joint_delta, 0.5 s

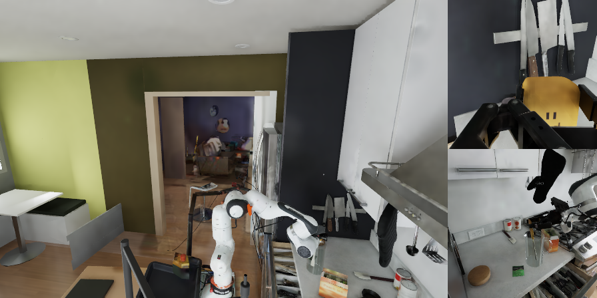R joints -14 -4 14 -132 108 121 50, 620 180 279, 56 82 -13, 82 -57 -2, 62. Camera 20 -1106 1117, -2 97 -22, 100 2 0

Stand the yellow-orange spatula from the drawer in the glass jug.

R499534499503528472447489
